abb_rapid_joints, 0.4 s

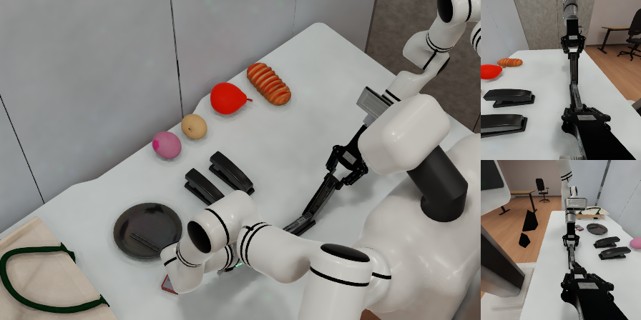R joints 68 76 -42 68 -126 -59 16, 284 -131 101, 2 74 -67, 100 -3 0, 28. L joints -66 -106 -122 41 102 -63 155, 291 30 17, -3 -77 -64, -100 3 0, 31. Camera -230 621 1426, 43 -39 -82, -68 -74 0
T_ROB_R: MoveAbsJ [67.6,75.6,-42.3,67.6,-125.7,-58.8,15.8], vmax, fine, tool0;
T_ROB_R: g_MoveTo 28.0;
T_ROB_L: MoveAbsJ [-65.9,-105.8,-121.7,41.5,102.2,-62.9,155.3], vmax, fine, tool0;
T_ROB_L: g_MoveTo 30.8;

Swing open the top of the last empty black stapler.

T_ROB_R: MoveAbsJ [63.2,77.7,-42.4,60.8,-126.4,-62.8,16.9], vmax, fine, tool0;
T_ROB_R: g_MoveTo 24.5;
T_ROB_L: MoveAbsJ [-65.9,-105.7,-121.7,41.5,102.2,-62.9,155.3], vmax, fine, tool0;
T_ROB_L: g_MoveTo 0.0;
